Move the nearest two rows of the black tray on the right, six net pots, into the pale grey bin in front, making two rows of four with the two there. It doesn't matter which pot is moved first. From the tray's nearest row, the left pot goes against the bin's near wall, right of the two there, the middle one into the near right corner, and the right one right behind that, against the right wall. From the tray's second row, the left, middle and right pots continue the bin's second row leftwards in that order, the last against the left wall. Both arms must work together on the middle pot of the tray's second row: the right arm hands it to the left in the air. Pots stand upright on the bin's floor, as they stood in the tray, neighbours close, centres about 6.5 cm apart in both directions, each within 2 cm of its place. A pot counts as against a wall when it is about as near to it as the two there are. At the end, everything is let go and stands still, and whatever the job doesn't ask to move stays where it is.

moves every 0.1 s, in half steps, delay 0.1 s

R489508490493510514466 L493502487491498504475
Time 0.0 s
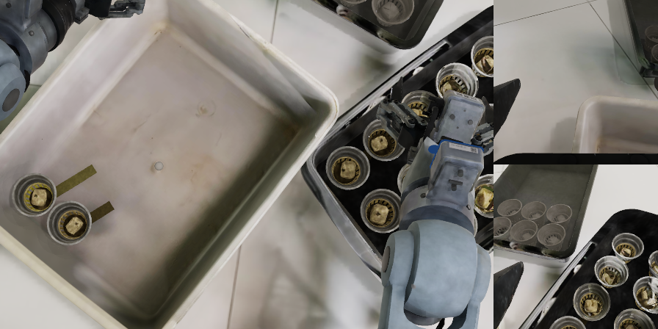C579 R557743325521560578596501473102e527696176 L457741368540557572587501451102e379697236

R479516480486520528466 L486504475481494506475
R475510481485526532475 L482498465473492508481
R479508482484526530492e591476510 L478498458468490512495e333408664
R477514481482522529500e578480517 L461510439458492522500e334378697
R472514484484522528500 L454520418449490526500e378376682
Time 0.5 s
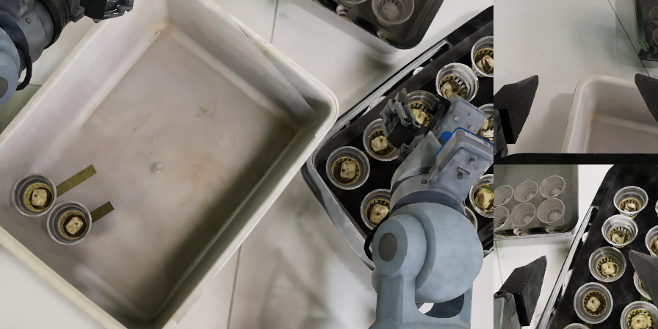C579 R552748319518574565586521453069e531696179 L454741362534570563590496456077e368691248

R476512483484524530500 L441522413445488529500e419388656
R475512481484526530500e492508527 L437518412445488529500e449406627
R481512482486528528500 L440512419452488523500e473432588
R477514483486528530500 L451504431461490519500e488456556
R479520482482530531500e485510532 L465502447472490513500
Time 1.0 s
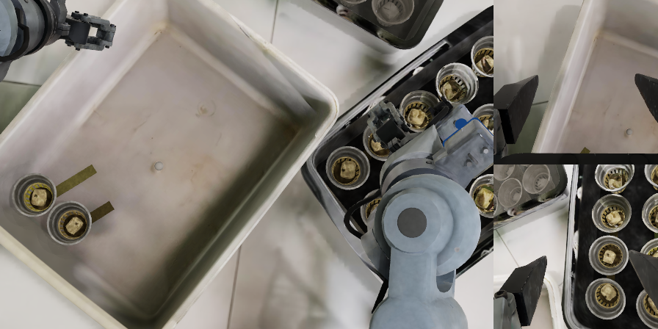C579 R545752313508587549565533431069e530697186 L443746343515594531595495468077e353673275

R484520483480532529500e504504536 L472502451476488510500
R486522483479530523500 L470504450478488509500e489470525
R480524484479530525500 L470504451479488507500e482460529
R480526486478530528500e508500541 L467504456483490508500
R487526487475532526500e528494541 L474504459485492508500
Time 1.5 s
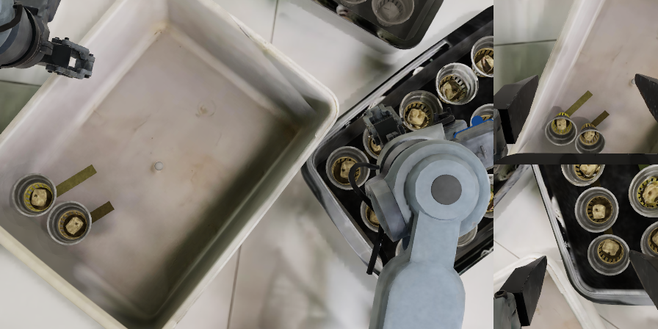C579 R538759308494595530530530409069e526699196 L435747327504600509598498480077e351666281

R492530485473530525500 L482504465489494507500e490470521
R487532489475528526500 L484504475493494506500e488462527
R492536492476530528500e546482541 L489500490
R494536491474530529500e584470534
R510540489470526523500
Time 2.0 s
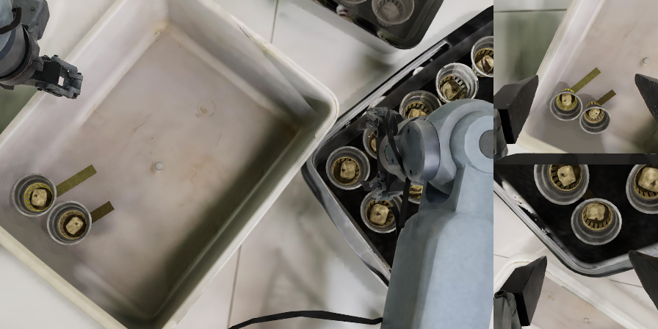C579 R535766305475596512498512401069e532697207 L431748322500600503599500484077e349661285

R503540495471526525500 Le493466524
R505524497483516514500e532480530 Le493466524
R511510495494504501500e518490506 L497498503
hold
hold
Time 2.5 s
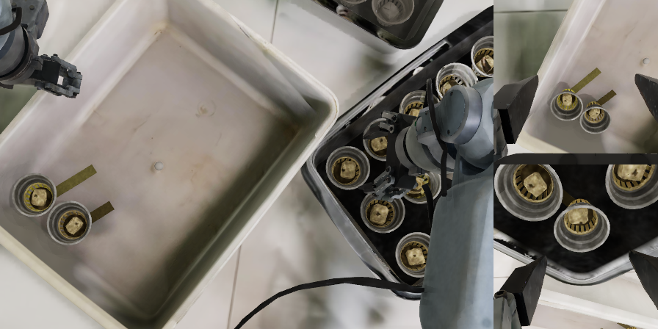C579 R535771304465594503487498401069e541692213 L431748322500600503599500484077e348658287

hold
hold
hold
hold
hold
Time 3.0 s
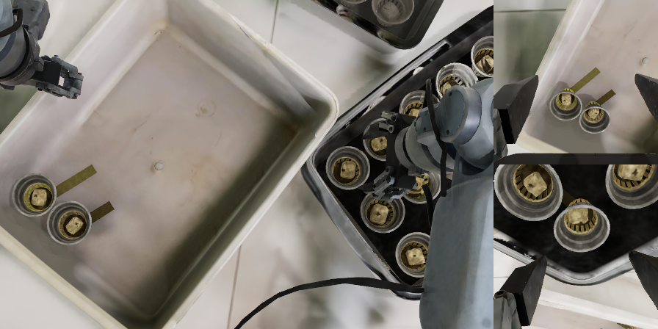C579 R535771304465594503487498401069e542692213 L432748322500600503599500484077e348658287

hold
R498514500
R494528501
R490544500e515492505
R488552501e520488508
R497554495
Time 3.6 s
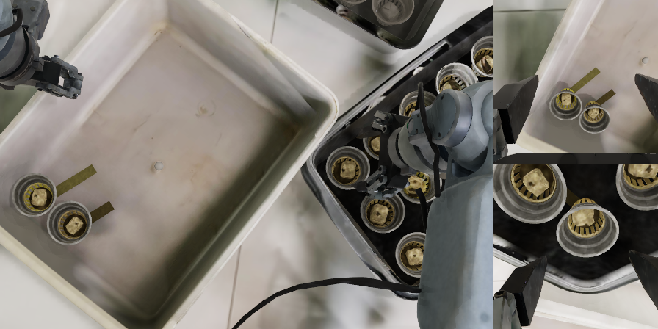C579 R534777306465594504486499401069e542692214 L432748322500600503599500484077e348657288

R495548495
R494536499
R494526499e512492509
R496514499e520490506
R503508495
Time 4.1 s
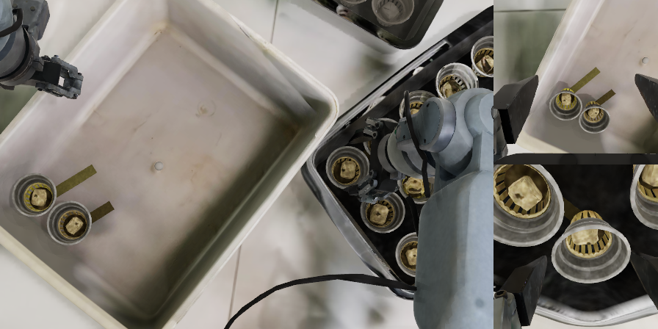C579 R532786306465594504486499401069e544691216 L432748322500600503599500484077e348657288

R501504498
hold
R500502500500500500478
R498502500500500500478e511494502
R498502500500500500484e511494502
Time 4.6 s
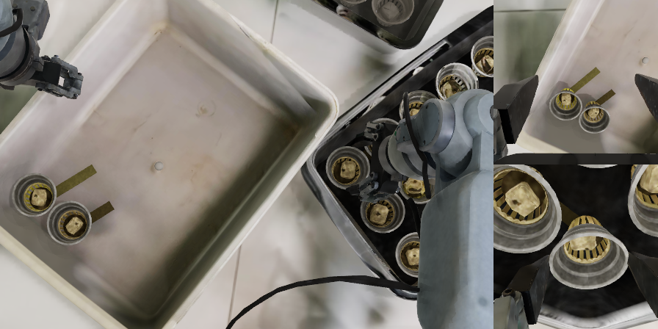C579 R532787306465594504486499401056e545690216 L432748322500600503599500484077e348657288

R503500497500500500491
R502500500500500500491
R500500498500500500491
hold
hold
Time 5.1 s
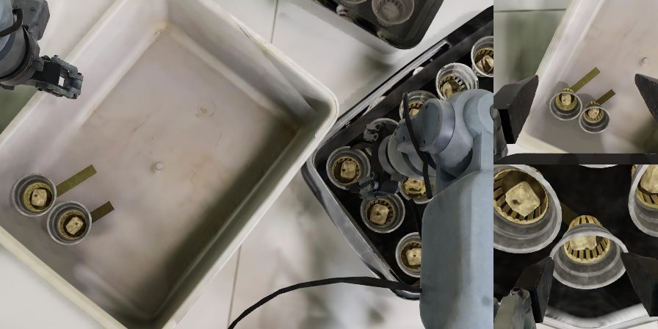C579 R533787305465594503487499401056e546689216 L432748322500600503599500484077e348657288

hold
hold
R500474500
R500448500
R499410506
R499388506502496501490
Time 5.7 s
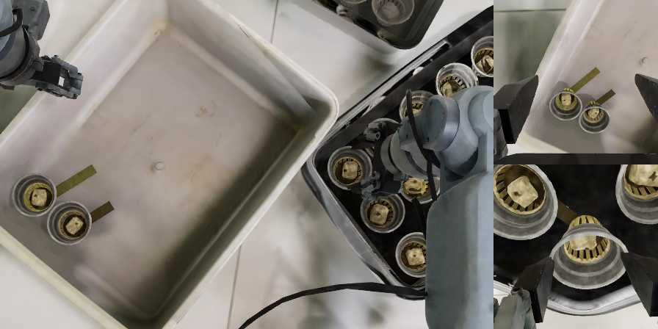C579 R533780304465594502486497401056e549688214 L432748322500600503599500484077e348657288

R484376504502492501490e553466488
R471374499504492499490e557462491
R430410483503488497490
R395444471502488500490
R373478458500488500490e499502488
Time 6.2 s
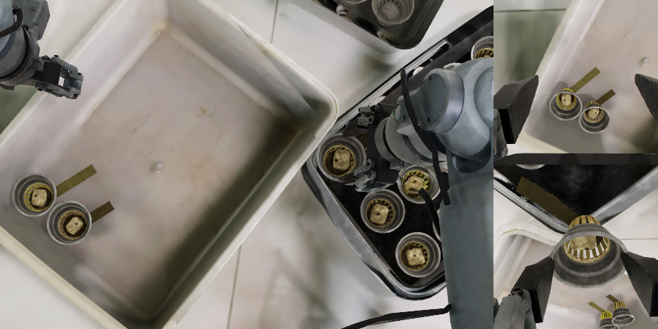C579 R524754302465594501491498400056e557683210 L432748322500600503599500484077e348657288

R373494458502488500490e498504490
R372502454500488500490
R372504454500488500490
R368500455500488502490e484510510
R370500454500488502490e488506519
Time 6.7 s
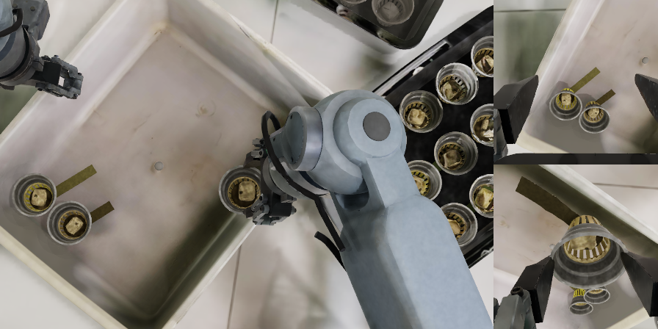C579 R492754291466594498499498400056e553686209 L432748322500600503599500484077e348657288

R375500457502488500490
R373500458502488501490
R379500456500490502490
R388502460500490502490e466512532
R415500470500492502490e479504534
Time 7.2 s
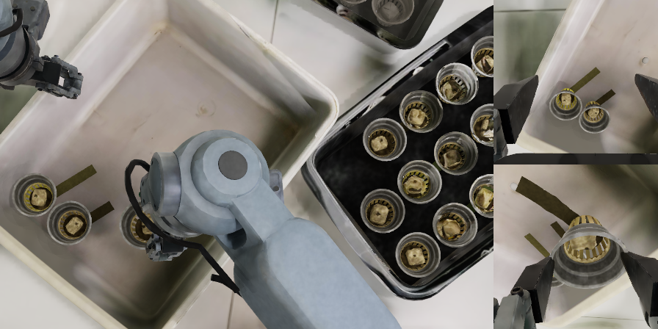C579 R462754281465594496507498400056e546690214 L432748322500600503599500484077e348657288

R442500479500494500490
R472500492
R489500498
hold
hold
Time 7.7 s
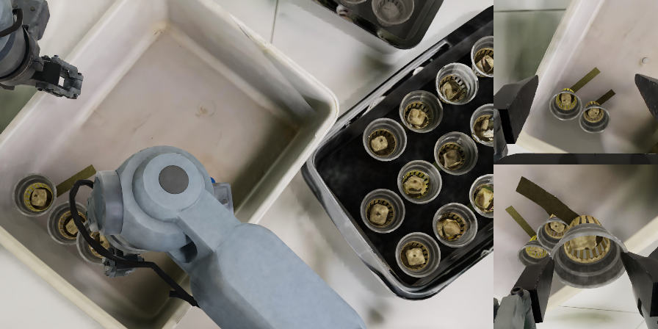C579 R452754277465594495511498401056e542691218 L432748322500600503599500484077e348657288

hold
R487506499
R472512494
R471536488
R479556490
R492576492
R497582495
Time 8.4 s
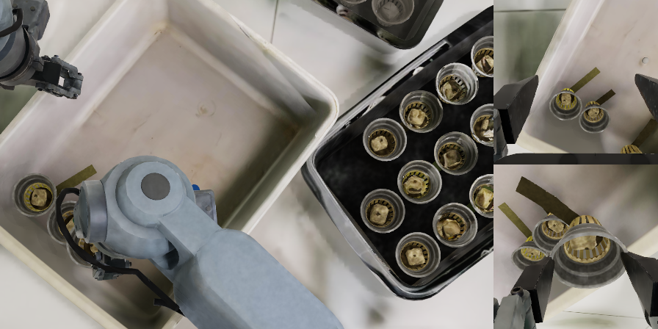C579 R447763276465594496511499401056e538693216 L432748322500600503599500484077e348657288

R501584494
R501582494
R501570494
R501558494
R499540496
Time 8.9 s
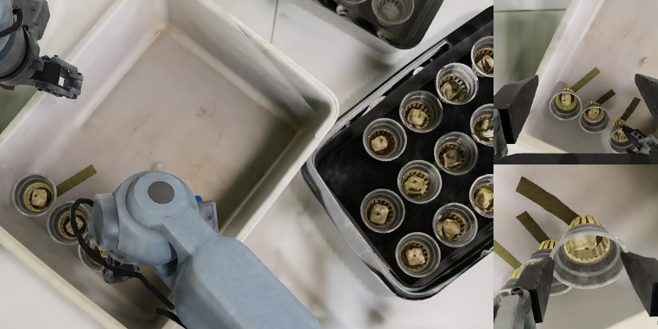C579 R447783276465594495511499401056e533696213 L432748322500600503599500484077e348657288

R499530496
R498516499
R498508499
R498504499500500500514
R500504498500500500511
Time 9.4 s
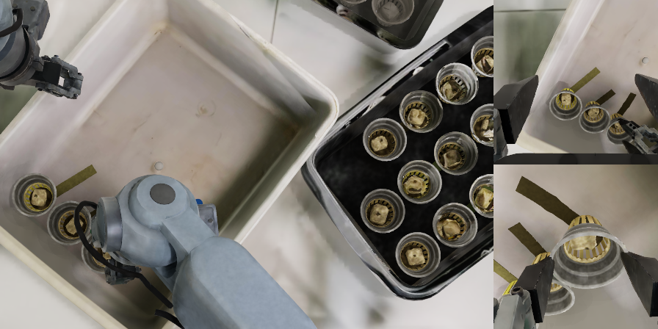C579 R447787276465594495511499401058e531697213 L432748322500600503599500484077e348657288

R500502498500500500508
hold
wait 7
R500470500
R500440500
R503398505501498498500
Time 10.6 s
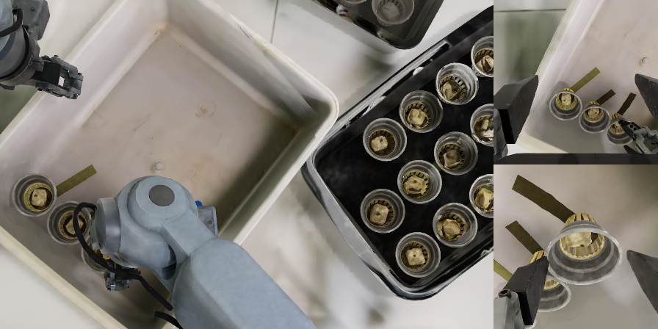C579 R447782275465594494511498401066e534695213 L432748322500600503599500484077e348657288

R506372507501496496500
R545386518505494495506
R590414524506494490506e570464517
R629460526505494487505
R634484530506494488500
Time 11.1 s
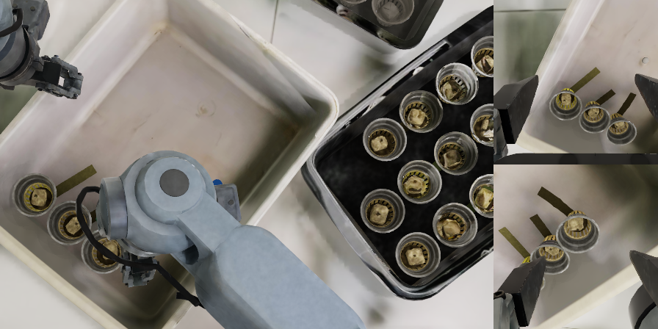C579 R459760277472596494515498401071e545690217 L432748322500600503599500484077e348657288

R645500524503496487500
R644500526503496487500
R643500524503494487500e579438494
R646502526503494487500e577432496
R652504526503494485500
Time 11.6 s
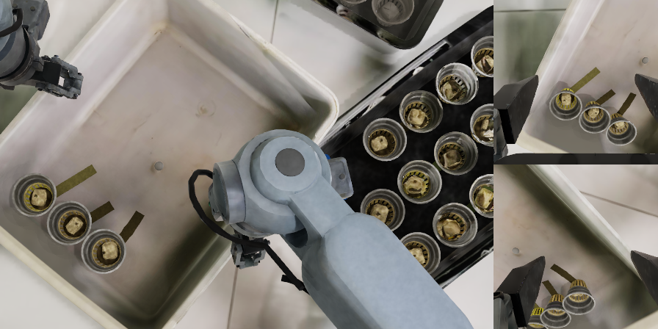C579 R494760282482598495521499402071e562678214 L432748322500600503599500484077e348657288

R648504525503496487500
R646506526503496487500
R647510523503496487500
R636526522503496487500e529462493
R628540520501498487500e520472499
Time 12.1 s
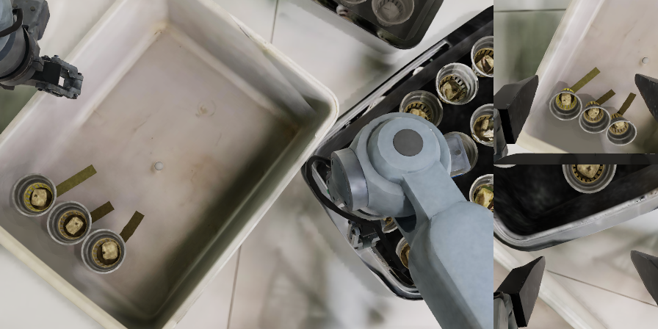C579 R530762288493600498528500404071e573667210 L432748322500600503599500484077e348657288

R582548510500498490500
R546552504500498492500
R512534497
R503514495
hold
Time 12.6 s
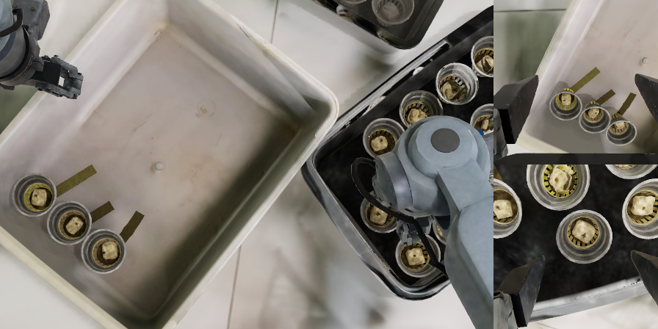C579 R544772290500600499530499405071e574665211 L432748322500600503599500484077e348657288

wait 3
R500518502
R500538502
R499558494
R501566494
R501554494
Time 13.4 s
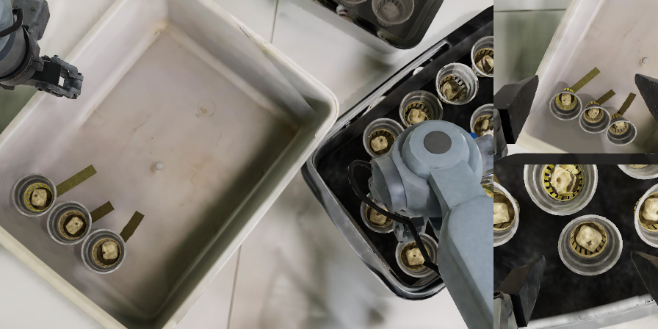C579 R544780291500600499530499405071e572668212 L432748322500600503599500484077e348657288

R503540493
R501520496
R501510496
hold
hold
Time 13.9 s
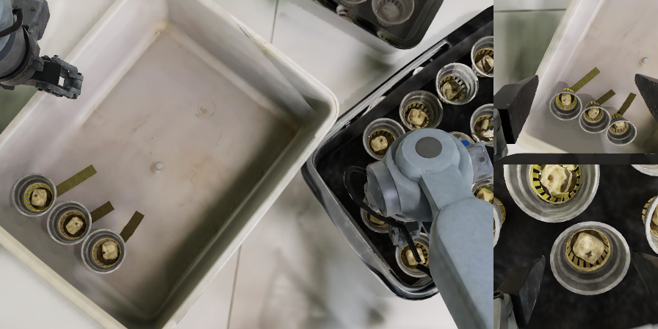C579 R545787290500600499530499404071e570671213 L432748322500600503599500484077e348657288

R500502498500502500474
R498502499500500500474
R498500500500500502481
R500500500500500502489
R500500500500502500489
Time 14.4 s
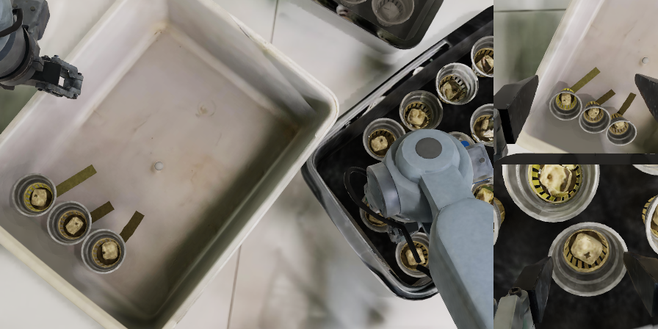C579 R544787290499600499530499405057e570671213 L432748322500600503599500484077e348657288

R502500500500502500489
hold
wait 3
R502470500
R502442500
R500400508502486500490
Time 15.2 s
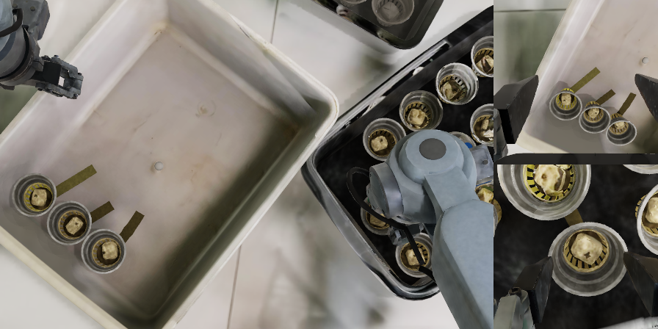C579 R545784289499600498529498404057e571669212 L432748322500600503599500484077e348657288

R494374510502474500490
R470366505504460499490
R444372497504450501490
R399418482502446501490
R374460472502446501490
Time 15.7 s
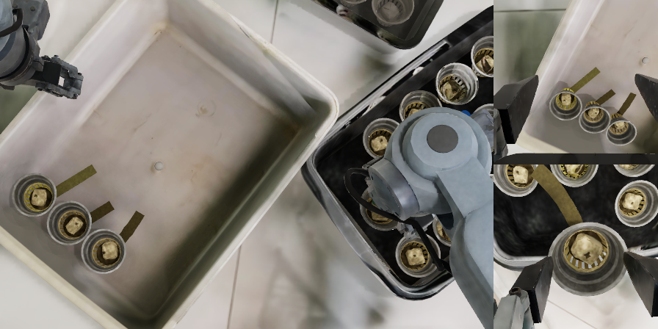C579 R536754288501600499559498419057e578660212 L432748322500600503599500484077e348657288

R355490460500446502490
R359498459500446500490e480514554
R355502458499446502490e473512568
R362500462500446500490
R364502462500446500490
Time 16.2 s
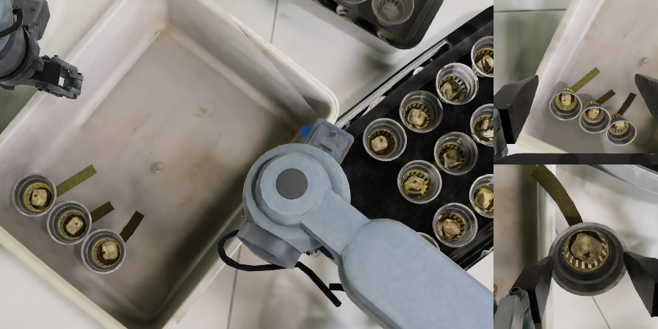C579 R504753279501600498587499451057e573663222 L432748322500600503599500484077e348657288

R361502458500446502490
R370502460500450502490e441510590
R378504461500452500490e436500597
R414502475501464498490
R438502481500474498490
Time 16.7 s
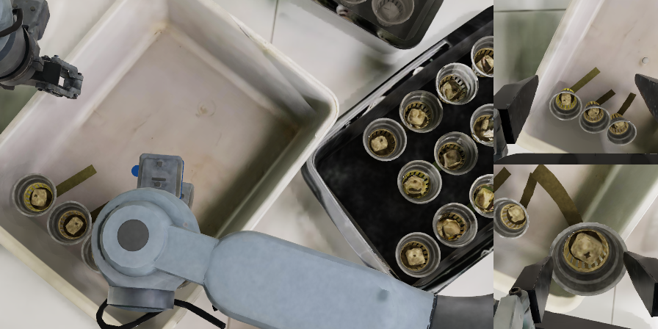C579 R469754268500600499600499496057e558668242 L432748322500600503599500484077e348657288

R472502494501486498490e478486540
R489500498e496482526
R505500503
hold
hold
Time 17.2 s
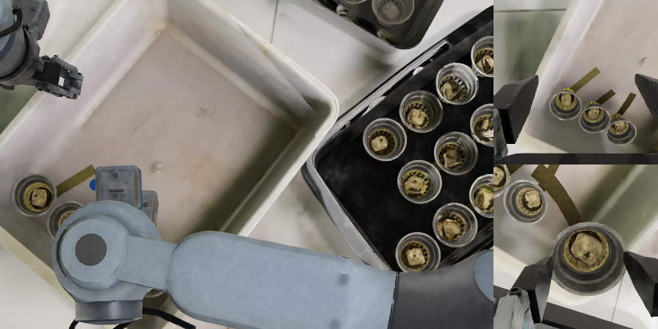C579 R466755267502600499600498502057e553667248 L432748322500600503599500484077e348657288

hold
R485504497
R470510495
R467534491e472496529
R473554492e472496529
R493574497
R501584498
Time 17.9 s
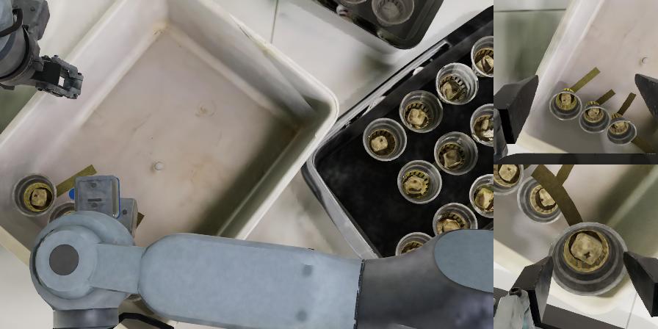C579 R459762266501600500600499502057e547668252 L432748322500600503599500484077e348657288

R507588494
R505584495
R503572497
R503562497
R503544497
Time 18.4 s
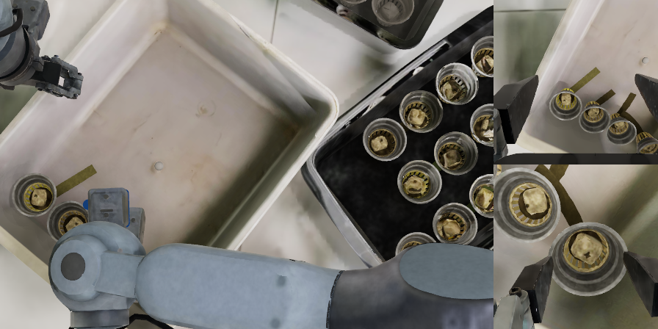C579 R459781266501600500600499502057e543674250 L432748322500600503599500484077e348657288

R503532497e495522477
R502518500e499520478
R501510496
R502504500498502500514
R502502500498502500511
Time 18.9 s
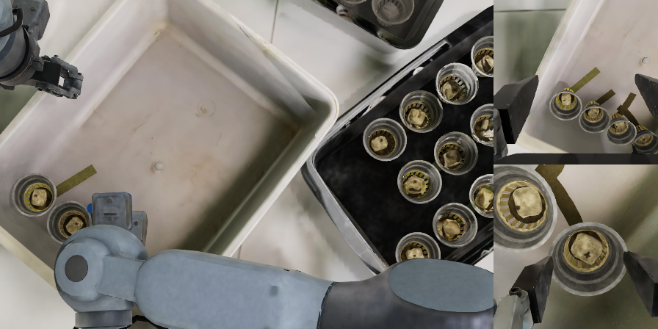C579 R459787266501600499600499502059e541678247 L432748322500600503599500484077e348657288

R504502499500502500509
hold
hold
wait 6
R500472500
R500442500
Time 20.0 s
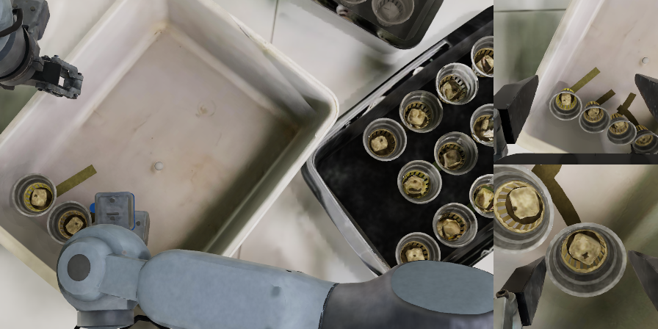C579 R460786265502600499600498501067e542677246 L432748322500600503599500484077e348657288

R497402507500502500500
R500376508498504500500
R539388516498510499500
R583412520497514495500
R620454521494516493500
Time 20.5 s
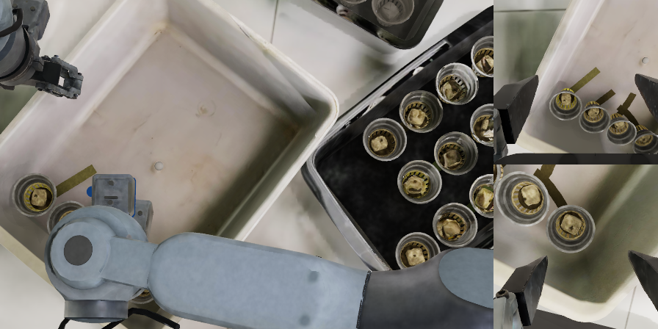C579 R469761266505600495600495494067e553668247 L432748322500600503599500484077e348657288

R629484526494516493500e583422485
R641500523494518491500e578420484
R646500526494518491500
R647504521492518492500
R643504524494518491500
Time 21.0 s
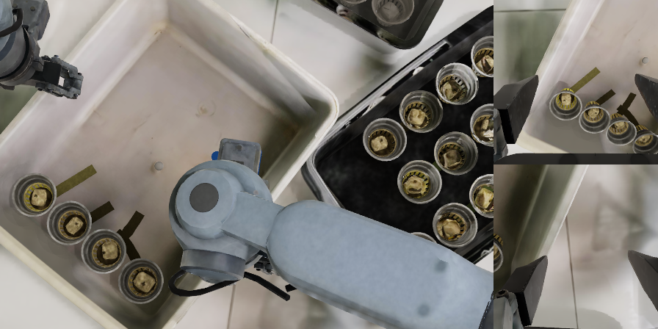C579 R499760269508599487598490481067e570653241 L432748322500600503599500484077e348657288

R641502525494518491500e543444472
R643502524494518491500e536444477
R648508525493518489500
R647514521491520490500
R632530519492518492500
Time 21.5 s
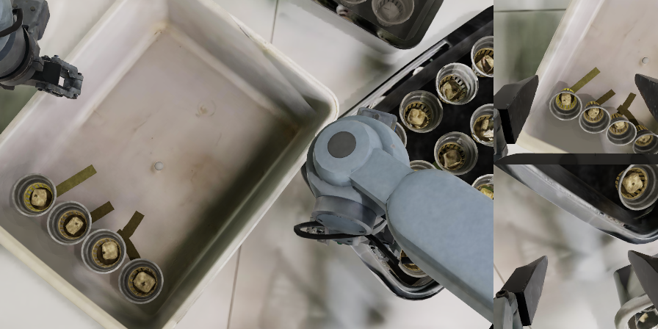C579 R534761274512597479593482468067e579643233 L432748322500600503599500484077e348657288

R621544519494518491500
R578552511494514493500
R540554503497510495500
R510534500
R508512498e495498513
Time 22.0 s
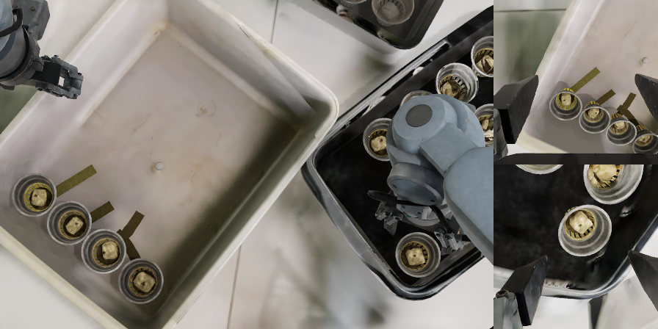C579 R554773276514595473587475458067e579644233 L432748322500600503599500484077e348657288

R503500503e497492513
R503498505
hold
hold
hold
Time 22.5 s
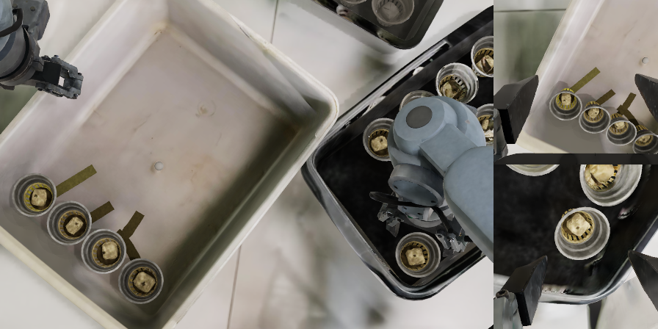C579 R554773277514595473587475458067e578644234 L432748322500600503599500484077e348657288

hold
R501512498
R503526495
R506542490
R509550488
R509550488
R509546488e484512518
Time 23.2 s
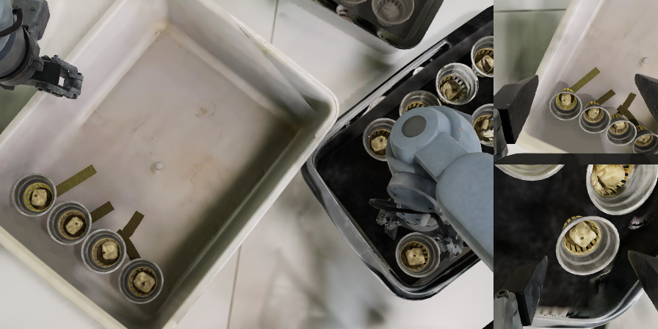C579 R555781276514595474587476458067e576647235 L432748322500600503599500484077e348657288

R506534490e487504522
R511522493
R506512499
R502508500
R500504498
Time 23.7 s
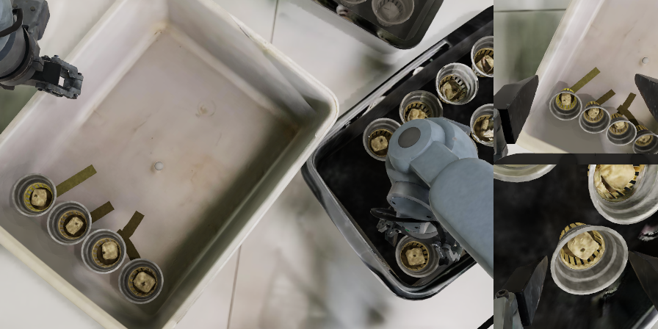C579 R556787275514595473587475458067e574649238 L432748322500600503599500484077e348657288

Re495490515
R501502498500500498478e495490515
R504500501500498498478
R502500500500500500484
R500502500500500500492
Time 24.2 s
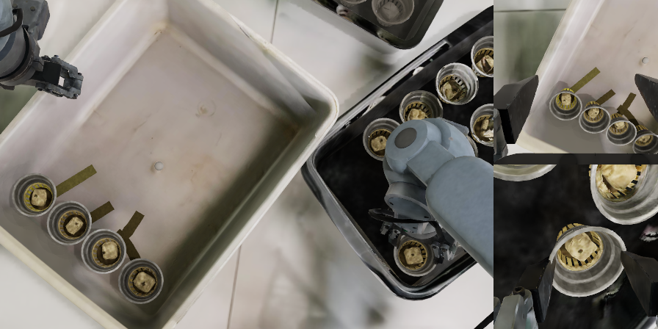C579 R556788275514595473587475458055e574648240 L432748322500600503599500484077e348657288

R500502500500500500492
R500500500500500500492
hold
hold
hold
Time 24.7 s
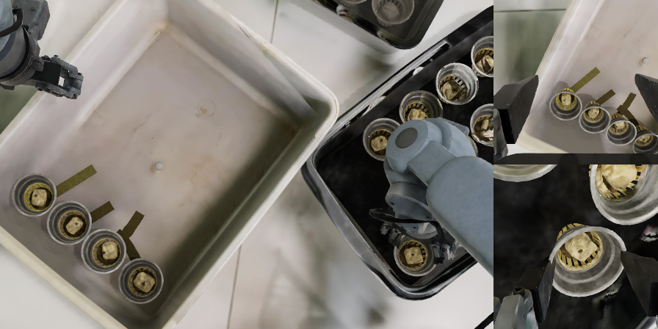C579 R556788275514595473587475458055e574647240 L432748322500600503599500484077e348657288

hold
R497474503
R494446508
R486408520505510511490
R479384525511520522490
R467376528517534527490
